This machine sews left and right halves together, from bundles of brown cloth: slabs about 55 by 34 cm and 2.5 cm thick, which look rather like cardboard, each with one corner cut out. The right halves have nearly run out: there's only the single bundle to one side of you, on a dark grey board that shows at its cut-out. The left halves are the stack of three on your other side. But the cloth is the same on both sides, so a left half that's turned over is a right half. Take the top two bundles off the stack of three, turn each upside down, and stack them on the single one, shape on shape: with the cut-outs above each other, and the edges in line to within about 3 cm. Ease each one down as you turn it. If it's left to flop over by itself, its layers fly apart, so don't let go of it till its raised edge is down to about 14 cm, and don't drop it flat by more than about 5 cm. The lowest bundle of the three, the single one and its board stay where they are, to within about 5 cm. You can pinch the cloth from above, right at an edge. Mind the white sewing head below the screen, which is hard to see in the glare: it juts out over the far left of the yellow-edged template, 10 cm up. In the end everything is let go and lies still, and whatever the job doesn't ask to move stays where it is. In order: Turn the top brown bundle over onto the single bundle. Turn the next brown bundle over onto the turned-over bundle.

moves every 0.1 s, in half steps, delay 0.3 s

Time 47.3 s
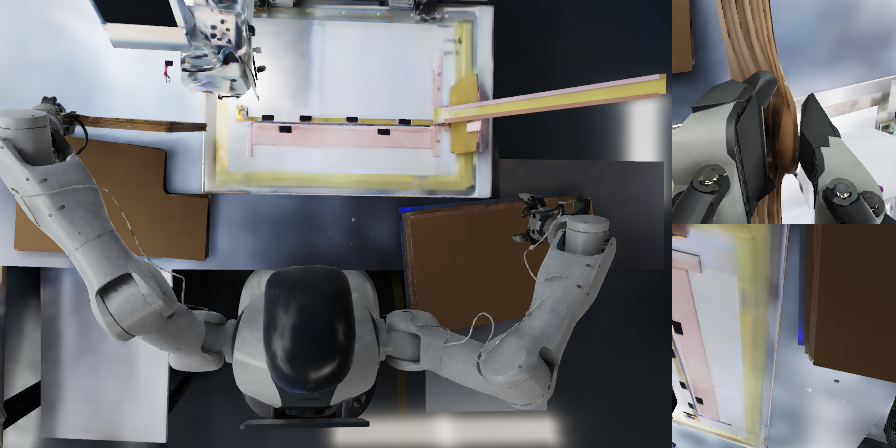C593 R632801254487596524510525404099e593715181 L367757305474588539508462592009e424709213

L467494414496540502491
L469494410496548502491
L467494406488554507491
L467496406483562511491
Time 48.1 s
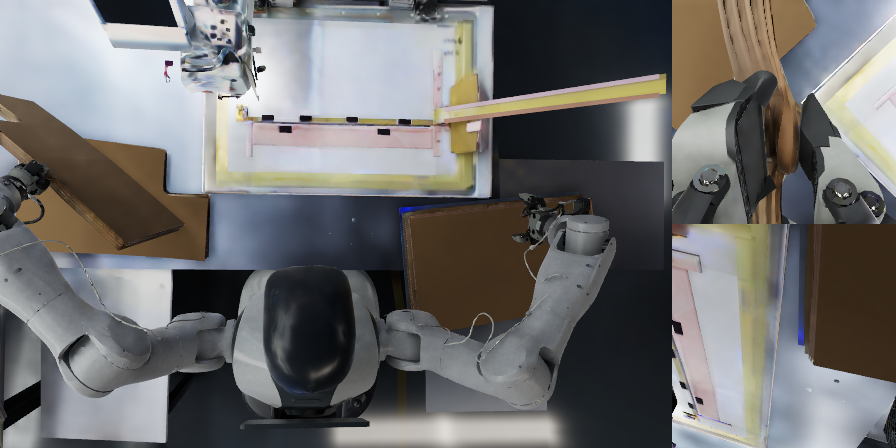C593 R632801254487596524510525404099e593715181 L358757274494592538569476568009e414704192

L494492468486568547491
L496496476492568549491
L501496488500566550491
L504496494506566550491
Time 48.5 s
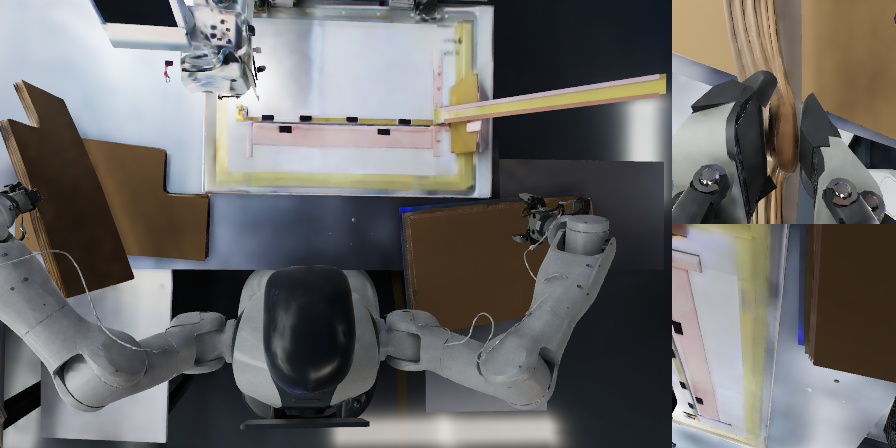C593 R632801254487596524510525404099e593715181 L354756263483595528596510526009e413704185

L506496496512568547491e470528376
L506496496518568545491e433558357
R496498504 L523496508525572534491
R493496509504500500500 L535494513526574528491
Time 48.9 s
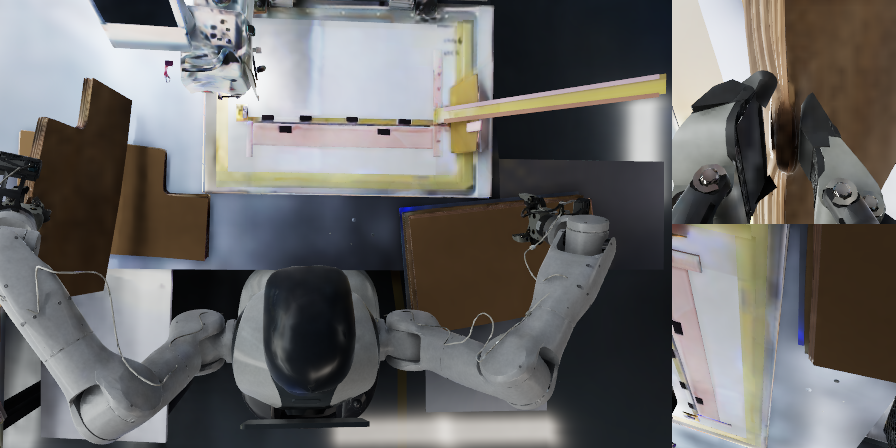C593 R632801254487596524510525404099e593715181 L353756260465585540586546478009e418704171

R476488526510500501460 L552494518523570516491
R461482537514500501460 L566492523521568508491
R440474557522498502460 L589490531516564503491
R427468570528498502468 L603490536510556499491
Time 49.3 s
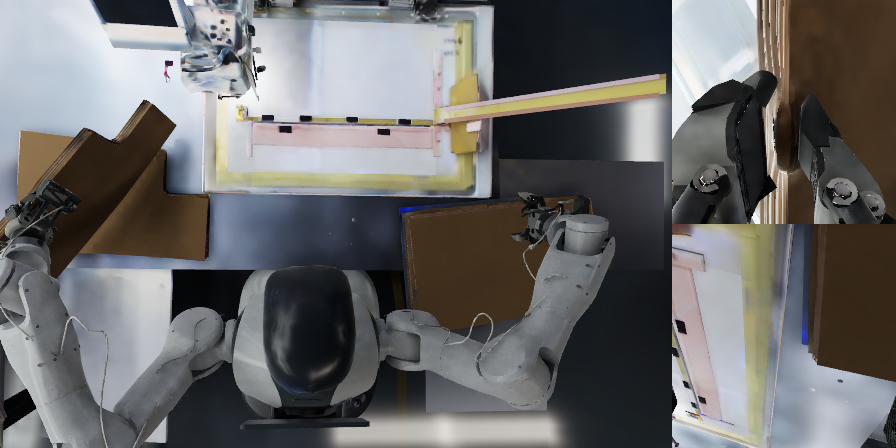C593 R631801256487596526509527404093e593714180 L357757260473570566551568448009e402720147

R408464577530496502480 L630488544508548497491e476508522
R392462581532496502492 L644488549506542500491e496476530
R374462582532496504500 L662496550502534502491
R364464581530498504500 L671498555500528500491
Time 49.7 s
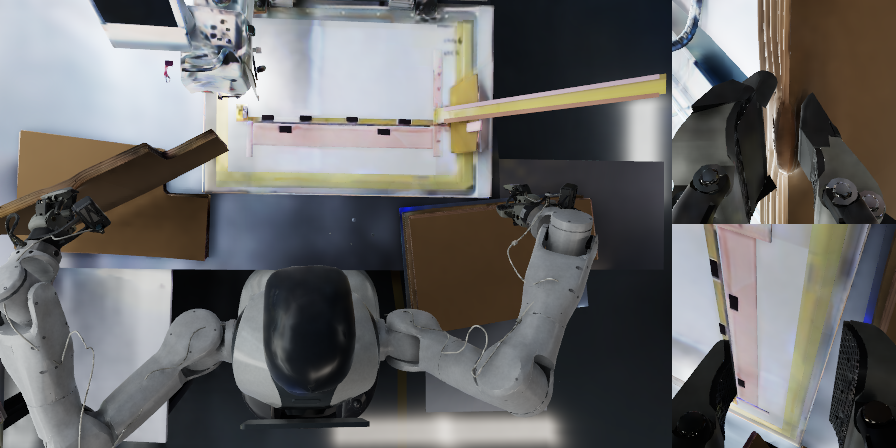C593 R619795269486590542508543410041e591713177 L376757266504565576525573437009e388735144

R359466573530498502500 L683498556500520500491
R358468563530496502500e488494501 L679500556500512502491e557412566
R359470549530496502500e494498500 L683504552494506502491
R357468541532496504500 L681506554490502503491
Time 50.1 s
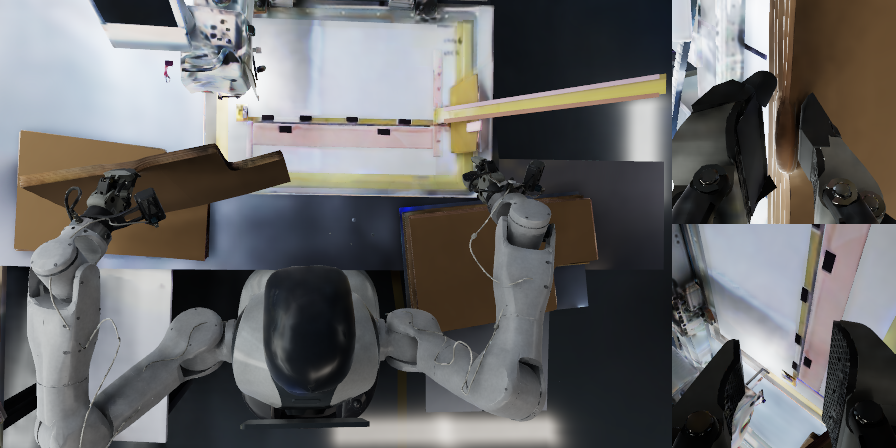C593 R594787287483576563506564424037e587712175 L409756276522563574511574434009e390726152

R356470525530496502500 L669506553482502501491e595428607
R357472515528496502500 L656502552476502500491e591448615
R358474503530494502500e506500522 L638500549470502496491
R357474495530496500500e515504535 L622500545468502496491
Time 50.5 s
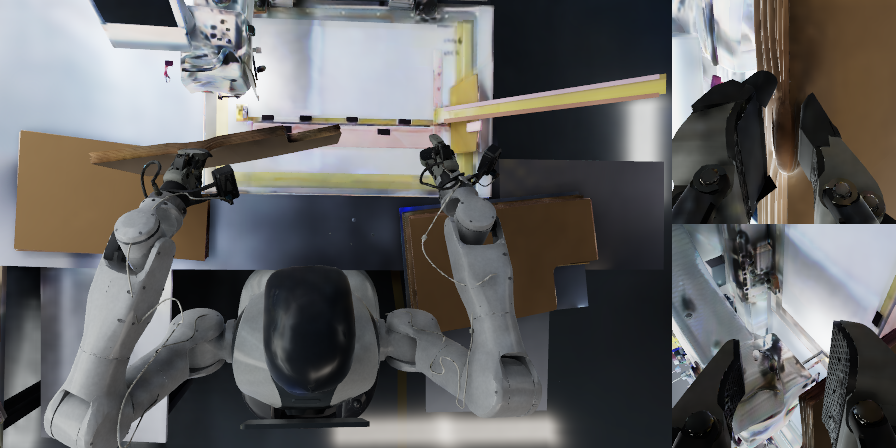C593 R566779298482558579505581442037e584710176 L445756286524568570509570429009e407709167

R351474488528496504500 L593498541472500496491
R350474486528494504500 L579498536476500496491e547508595
R360478483524494500500e461494567 L554496530482500497491e518514577
R364480480522496498500e461498571 L542496523488500497491
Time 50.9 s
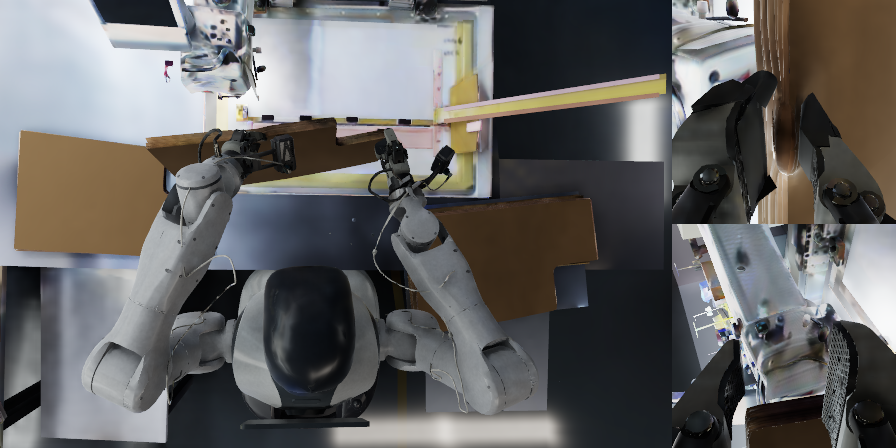C593 R539771300481537591503593463037e581709181 L472758293526582551509551414009e425702188

R378480481514496503500 L523494516
R392484480510494501500 L509496509e479508520
R421482486506498500500e473504538 L500496506e467508519
R439488489e493508541 L504494504
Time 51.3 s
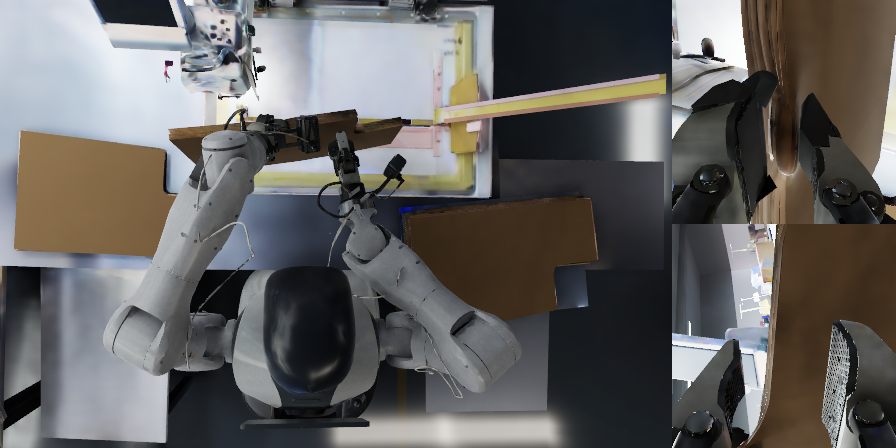C593 R512765297480520596502598480037e573708193 L482758297527588540509539408009e432703201

R461492493 L504494504
R478494496 L500494504
R492498499e511508517 L500494504e477506512
Re513508517 L500496502e477506512
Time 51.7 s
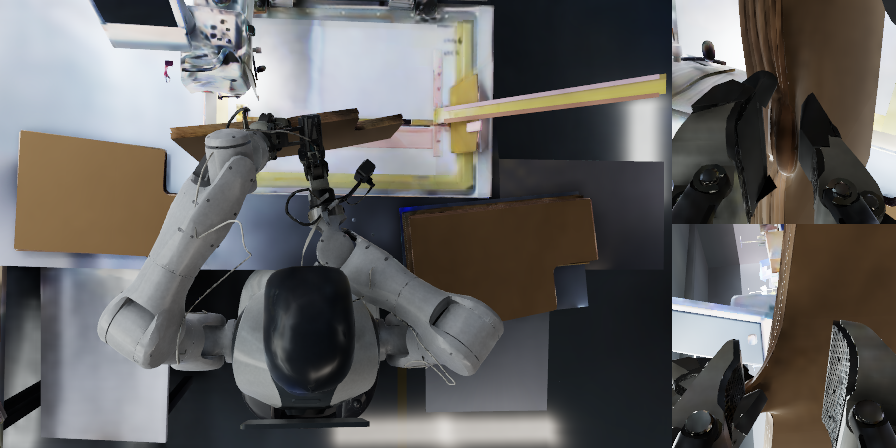C593 R498762295479516596502599484037e567708200 L483758298527588540509539408009e429704204

hold
hold
R500496500
R500496500
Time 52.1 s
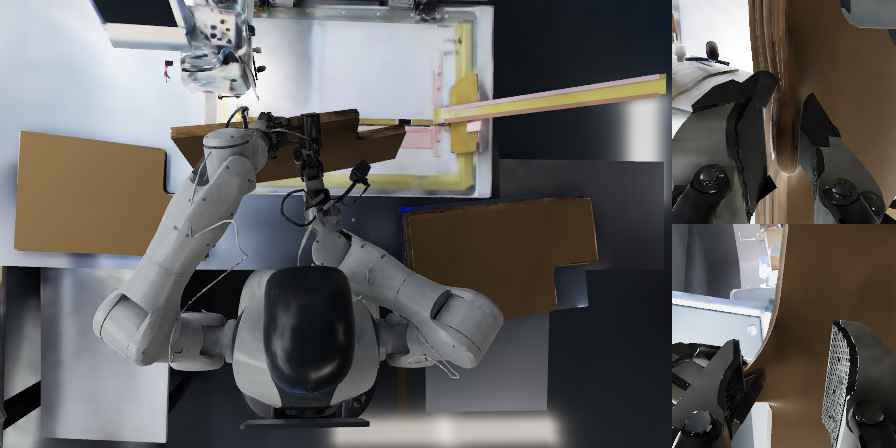C593 R496762294479517596502599484037e567709202 L483757298527587541510539409009e427705205

hold
hold
hold
R498500504
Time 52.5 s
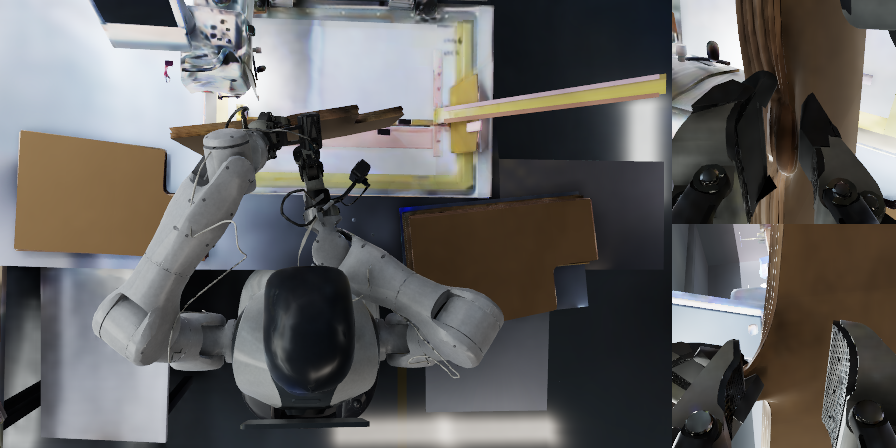C593 R496762294479517596502599484037e568709202 L483757298527587541510539409009e427705205

R499500508
R497502518e519516535
R498506526e522522546
R498508528
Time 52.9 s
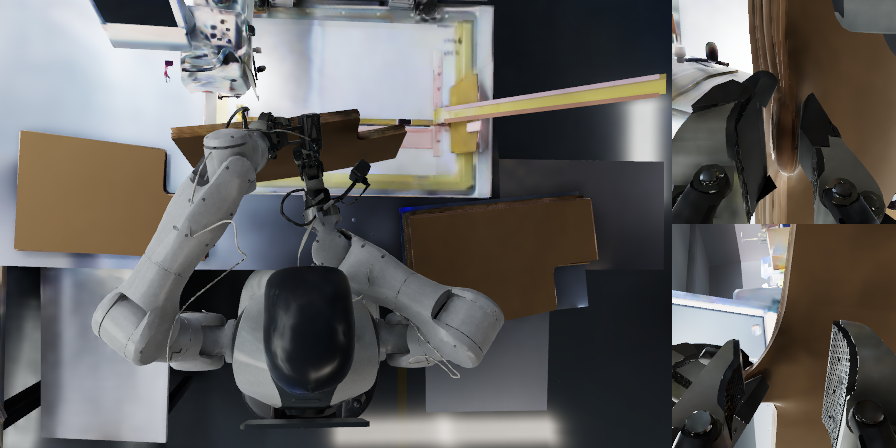C593 R496761295479516596502599484037e568709203 L483757298527587541510539409009e426705205

R498506524
R499504518
R503502516e514514523 L504500496
R505502512500500500463e514512519 L506502494
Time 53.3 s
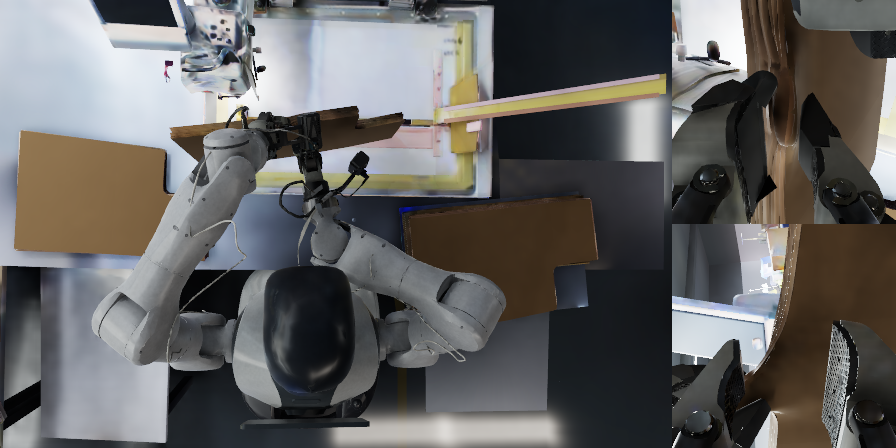C593 R495762299478516596502599484037e570712209 L482757299527587541511540409009e426705205

R507502508498502502463 L508502493
R508508505498502500476 L510500493
R508514503498502498495 L508494495
R502508500 L504496498
